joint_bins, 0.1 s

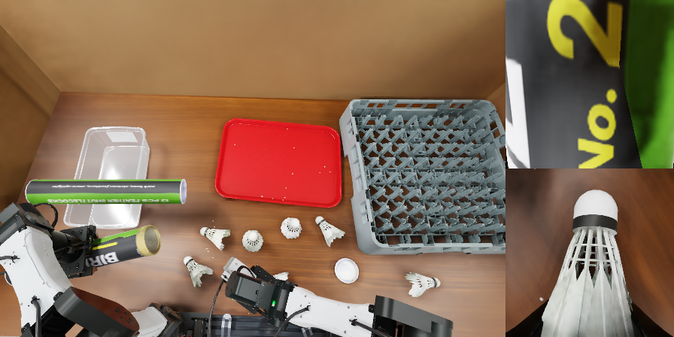R joints 73 96 42 -13 7 15, 113 64 21, 22 33 -92, 83 -55 1, 41. L joints 54 90 69 -73 2 -48, 161 448 134, 0 -7 -100, 98 19 -2, 68. Camera 75 54 891, 41 0 -91, 3 -100 1

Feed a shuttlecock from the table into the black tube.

126 127 145 111 127 119 100 128 128 128 128 128 128 75
